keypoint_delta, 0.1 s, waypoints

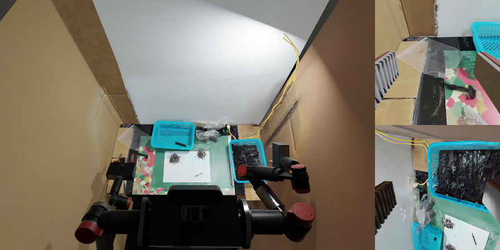R 410 1057 434, 2 84 55, 2 55 -84, 70. L -382 1209 490, 2 38 92, 100 2 -3, 61. Camera 1381, -2 87 50, 100 2 0

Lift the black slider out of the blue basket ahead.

R500500500 L581479572509563444564550478
